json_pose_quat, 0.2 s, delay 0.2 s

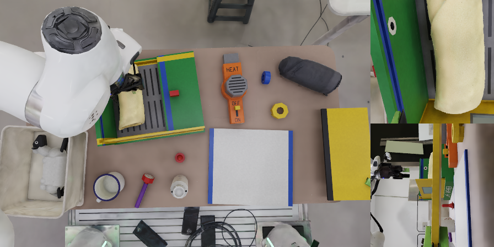R 283 -620 72, 54 84 -1, 0 -1 -100, 7. L 575 183 239, -2 14 -99, 14 -98 -15, 81. Camera 451 -5 845, 6 1 -100, -2 -100 -1
{"right": {"position": [0.283, -0.620, 0.072], "rotation": [0.677, -0.681, 0.197, -0.199], "gripper": 0.007}, "left": {"position": [0.575, 0.183, 0.239], "rotation": [0.073, -0.995, -0.068, 0.005], "gripper": 0.081}}

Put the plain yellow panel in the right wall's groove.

{"right": {"position": [0.300, -0.588, 0.093], "rotation": [0.665, -0.707, 0.127, -0.204], "gripper": 0.000}, "left": {"position": [0.567, 0.167, 0.255], "rotation": [0.049, -0.999, -0.002, -0.017], "gripper": 0.082}}
